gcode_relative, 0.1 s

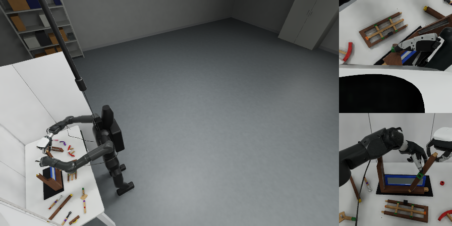R 511 -116 282, -1 38 -92, 64 72 28, 24, tips -59 130 173, -53 177 166, -41 122 106, -58 127 97, -85 124 93. L 515 -83 213, -50 -34 -79, 77 -59 -23, 30, tips -6 127 186, -6 177 180, 5 124 115, 24 130 113, 45 130 116. Camera -29 1224 1692, -37 -59 -72, -84 53 0

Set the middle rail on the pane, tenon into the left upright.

T1 G91 G1 X0.0 Y0.0 Z0.0 A0.0 B0.0 C0.0 S0.0
T2 G91 G1 X-0.3 Y-0.1 Z0.3 A0.0 B0.2 C-0.1 S38.4
